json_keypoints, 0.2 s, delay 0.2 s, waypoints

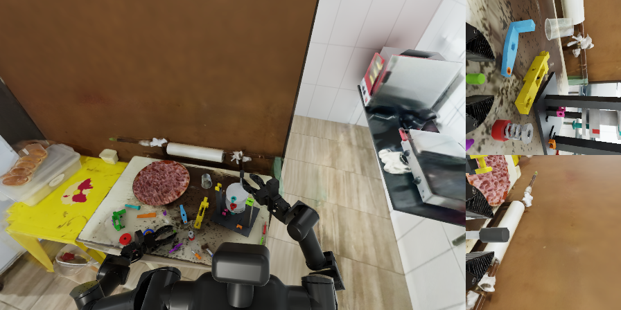R 535 -36 334, 80 58 -18, 59 -81 -1, 40. L 388 355 26, 63 -73 -26, -76 -65 0, 41. Camera -121 26 1207, 68 1 -73, 4 -100 2
{"right": {"points": [439.6, -105.3, 355.3, 517.5, -11.6, 334.2, 552.7, -60.0, 333.8]}, "left": {"points": [312.2, 443.4, 57.0, 364.5, 335.4, 26.3, 410.7, 375.1, 26.3]}}

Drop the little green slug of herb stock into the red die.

{"right": {"points": [439.0, -104.6, 355.1, 517.7, -11.5, 334.3, 552.4, -60.0, 334.2]}, "left": {"points": [312.8, 441.0, 56.1, 366.1, 333.8, 24.7, 411.7, 373.8, 24.3]}}
